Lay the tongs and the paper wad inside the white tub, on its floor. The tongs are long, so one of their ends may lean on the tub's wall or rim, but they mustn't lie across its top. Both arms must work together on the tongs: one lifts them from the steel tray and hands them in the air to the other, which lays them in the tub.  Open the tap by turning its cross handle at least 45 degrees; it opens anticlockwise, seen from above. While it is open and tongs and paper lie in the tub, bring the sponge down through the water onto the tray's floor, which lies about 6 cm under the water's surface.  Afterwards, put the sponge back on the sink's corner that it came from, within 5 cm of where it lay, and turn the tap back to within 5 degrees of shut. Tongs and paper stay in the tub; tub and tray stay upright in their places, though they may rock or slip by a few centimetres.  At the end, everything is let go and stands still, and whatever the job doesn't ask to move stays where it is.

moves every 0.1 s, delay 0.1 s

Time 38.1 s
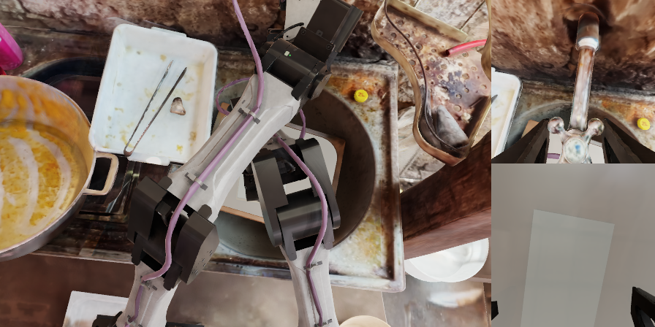C570 R513734318517598486507484401089 L523653361498566575600499504041

R498485540518503499500
R497487537517502500500
R496489532515502501500
R496490526512501502500
R496490520510500502500
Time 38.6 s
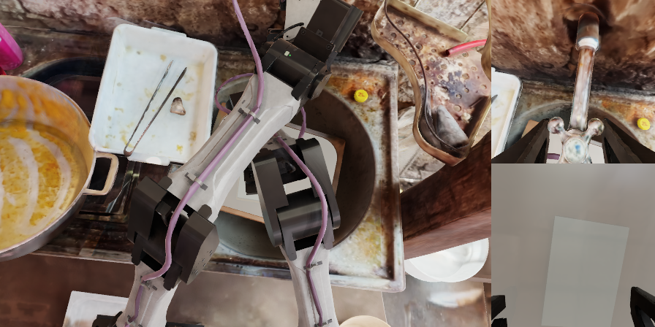C570 R514732325519598494504494400089 L523653361498566575600499504041

R496491514507500502500
R497492509504500501500
R499496503
hold
R500502497
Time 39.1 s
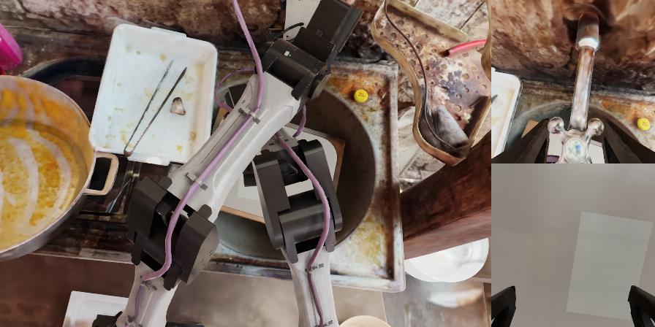C570 R513730329518598501504501400089 L523653361498566575600499504041

R500501497
R500501497
R500502497
R500502497
R500501497
R500501497
R500501498
R500501498
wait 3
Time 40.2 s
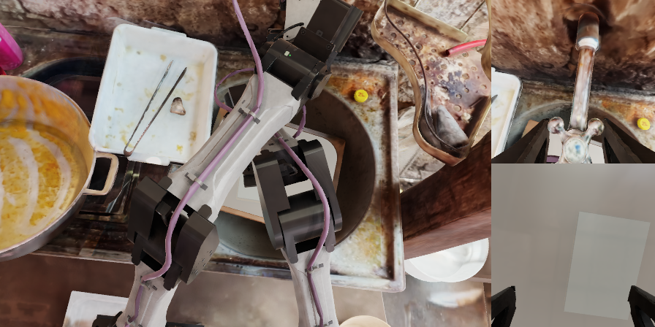C570 R513730328518598500504500400089 L523653361498566575600499504041

R500505492500503505500
R499509484500507509500
R498516475500512515500
R495517474502516519500
R495520488504514517500
R495523501505510513500
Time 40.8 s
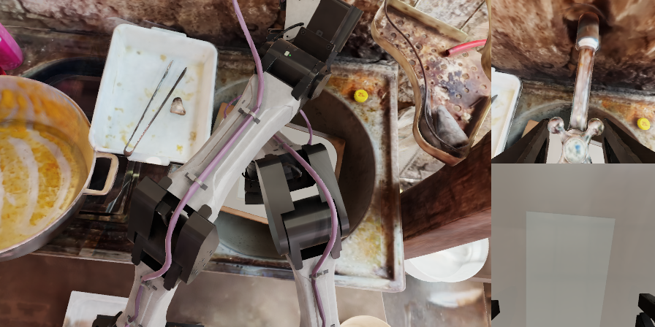C570 R513736316507600494494494400089 L523653361498566575600499504041

R493522512506505509500
R494523509504503506500
R498527501500502504500
R500529495498502503500
R501524494498502502500
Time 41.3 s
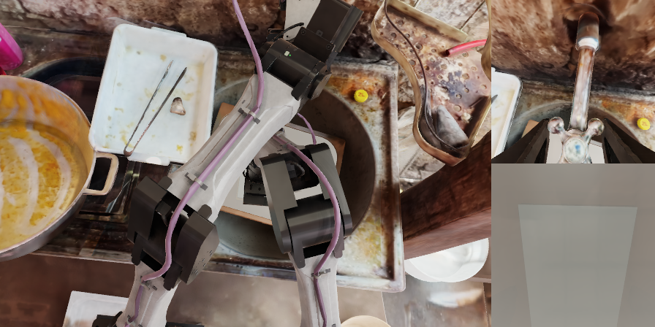C570 R511740320501600500491501400089 L523653361498566575600499504041

R501518495498502502500
R501514495498502502477
R502513494498502502477
R502513494497502502487
R502514493497502502500
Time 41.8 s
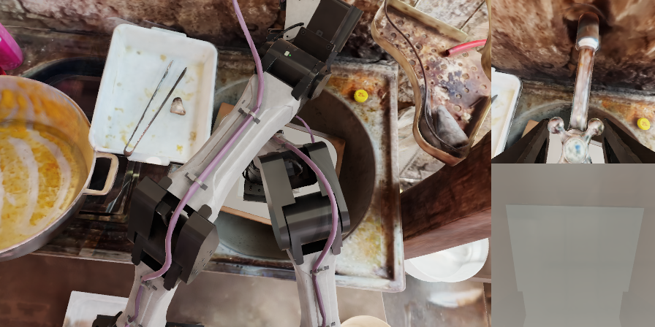C570 R511742320501600501490501400070 L523653361498566575600499504041

R502512493497501502500
R502511493497501501500
R502498492497501501507
R502486491
R503462486497500499500
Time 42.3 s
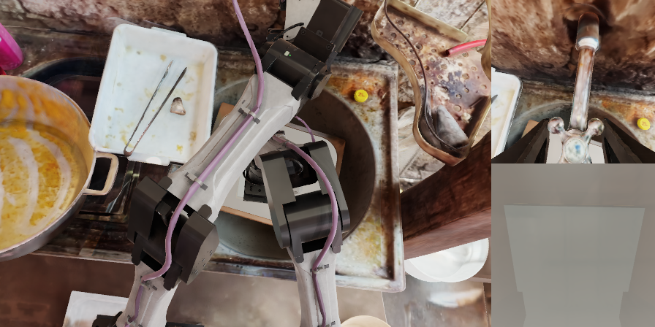C570 R511743320499600501490501401070 L523653361498566575600499504041

R506438482497499497500
R513415474497496493500 L501500500500508500490
R518401478500492490500 L502500500500516500490
R531405473501490488500 L505500499500527500490
R544417462499489486500 L509500497500536500490
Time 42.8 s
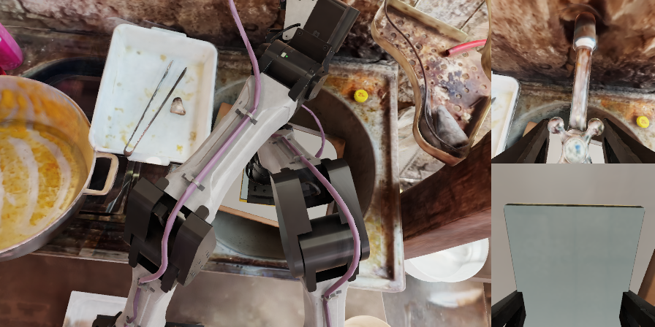C570 R514719314503600500492500400070 L523653361505566575600499495041

R560442449497491487500 L510500496499543500490
R570459445497493489500 L510500495499548500490
R574472445499493492500 L510500494500550499490
R573477451501493494500 L510500493500551498490
R568484458503491495500 L510500492500549497490
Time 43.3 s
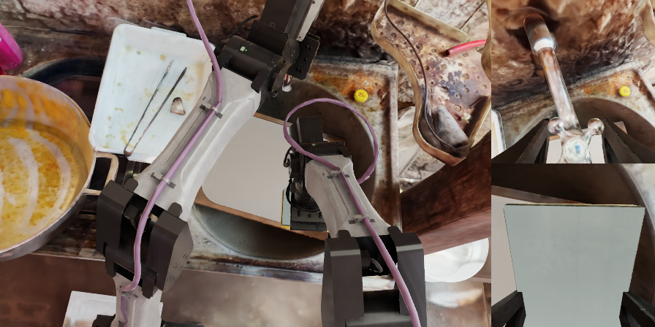C570 R540707292510599493492494400070 L525653360540567562584500446041

R563489464505490495500 L509500492500547497490
R548497476505489495500 L508500492499542497490
R536501487505489495500 L507500492499537496490
R522497502506490495500 L505500493499525495490
R513493508506491495500 L504500494499515494490
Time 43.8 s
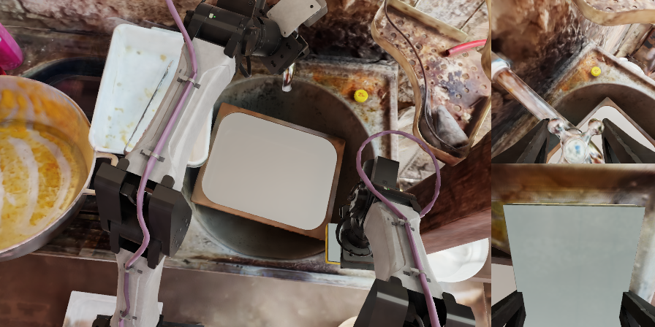C570 R557710278509599493495493400070 L526653358563569537550500414041

R509489510506493494500 L503500496499508495490
R507489508505495495500 L504500496499508494490
R506489506504496495500 L504500496499508494490
R506488506504496495500 L503500496499508494490
R506489505504497495500 L504499496499508494490
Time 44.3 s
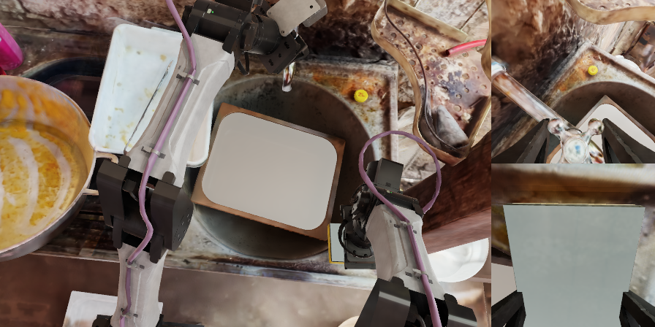C570 R558709280510599496499496400070 L526653358563569536550500413041

R505491504503498496500 L504500496499507495490
R503495503 L504499496499506496490
R501499501 L504499496498504496490
L504499496498504496490
L504499496499504497490
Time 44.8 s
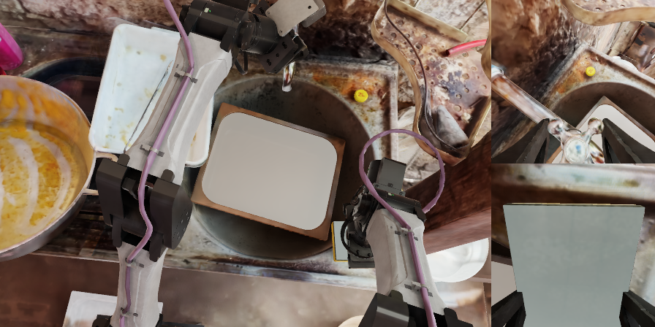C570 R560707280514599498500498400070 L526653358565567534547500412041

L503500496499504497490
L503500496499504497490
L504499496499504497490
L504500496499504497490
L503499496499504497490
L503499496499504497490
L504500496499504497490
R498505502 L504499496499504497490
R497511502 L503500496499504497490
R496516501 L503500496499504497490
R495521498 L504499496499504497490
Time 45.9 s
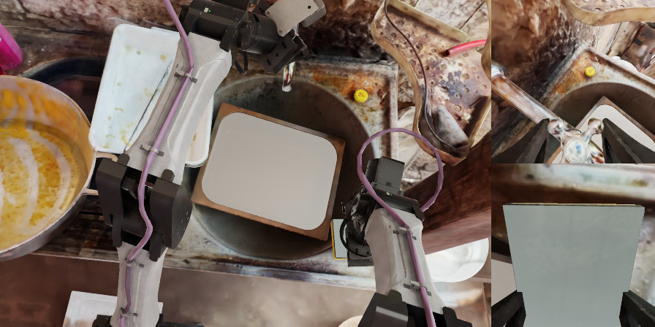C570 R559708282515599501502500400070 L526653358565567534547499412041

R495518495498502501500 L504499496499504497490
R497512496 L503500496499503497490
R499507496499502501520 L503499496499503497530
R499506495498502501520 L503500496499504497530
R498506494498501501512 L503500496498503497527
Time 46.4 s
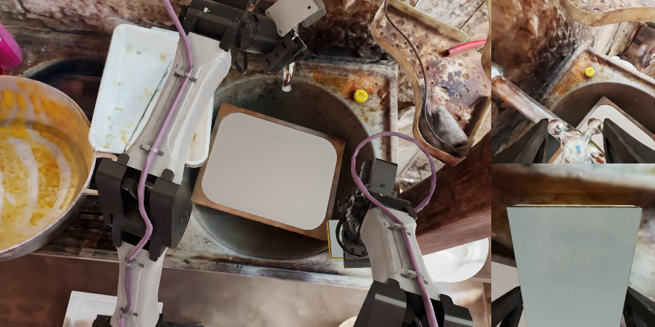C570 R559711282515599501502501400089 L526652358569565533542502409069

R498506494497501501500 L504502496495497499500
R498506494497501501500 L506502495494495500500
R499505495 L505502496494495500500
R499502496 L503502496494495500500
R499491498 L493496495495495501500
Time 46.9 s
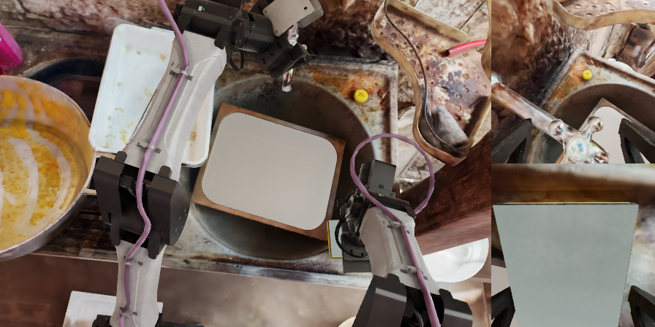C570 R558713281514599498501498400089 L527652358570564531540500408070

R500481500 L483489494496495501500
R500464500 L470477489498496501500
R501448503 L461463484499497501500
R501448503 L459456483
R499457498 L465452482503499499500
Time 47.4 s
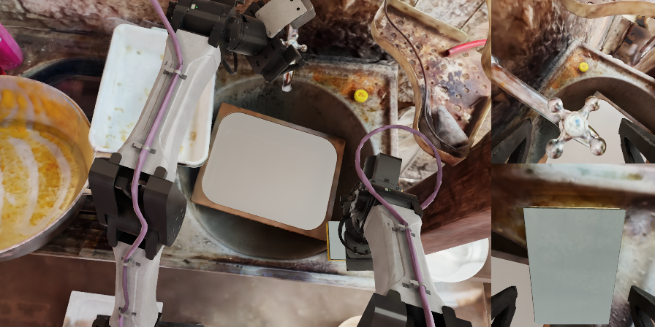C570 R559701283514599500500500400089 L519651356567568529545494411070

R497475492 L480460483504501498500
R497486492 L490471485504502499500
R499490495 L497478488503502499500
R500490500 L497481490503502499500
R501490502 L498481491503502499500
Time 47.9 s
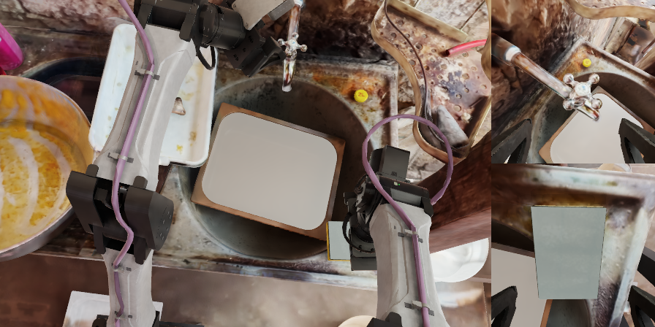C570 R558698280513599496500496400089 L514646354567568531546495411070

R501490503503500499500 L498480492504502499500
R501491504503500499500 L498481494504501498500
R501494503 L498483495504501498500
R500498502 L499489498
hold
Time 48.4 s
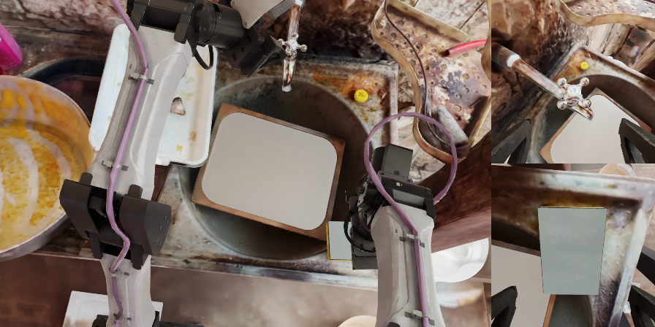C570 R558695281514599498500498400089 L513639351569565532544498410070

L501506503
L500508503
L500507503
L500507503
L501507502
L501507502
L500507502
L500507503
L500507502
L500506502
L500504501
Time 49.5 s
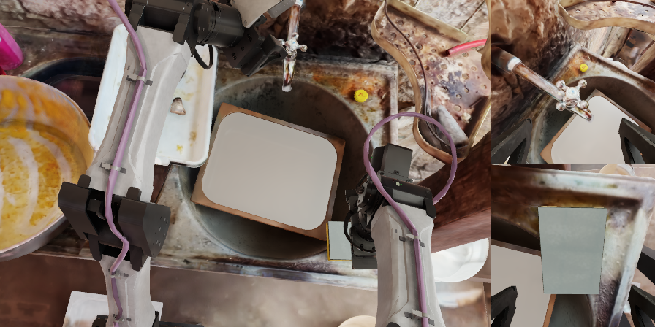C570 R558695281514599498500498400089 L514640351569565532544497410070

hold
hold
hold
hold
hold
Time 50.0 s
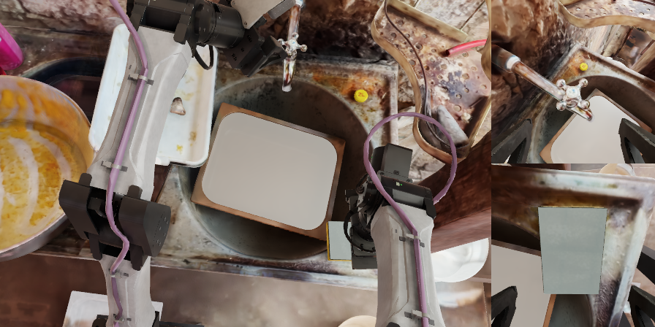C570 R558695281514599498500498400089 L514641351569565532544497410070

hold
hold
hold
hold
hold
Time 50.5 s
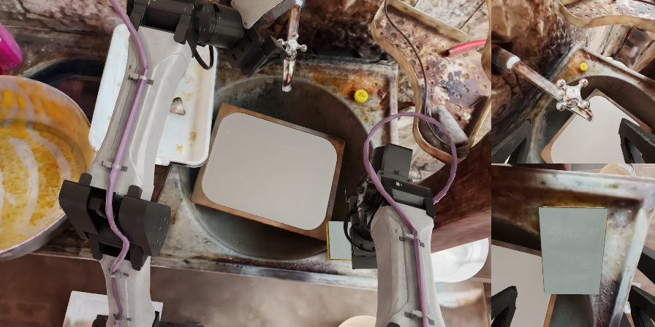C570 R558695281514599499500499400089 L514641351569565532544497410070

hold
hold
hold
hold
hold
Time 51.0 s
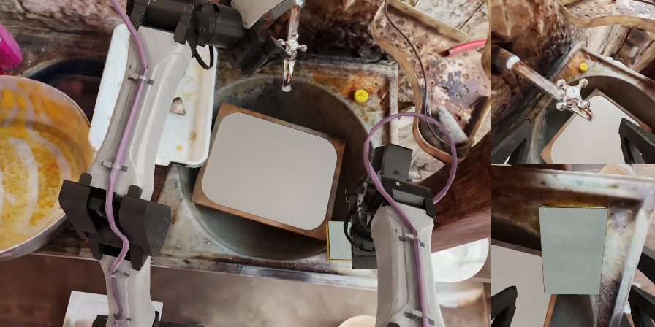C570 R558695281514599499500499400089 L514641351569565532544497410070

done
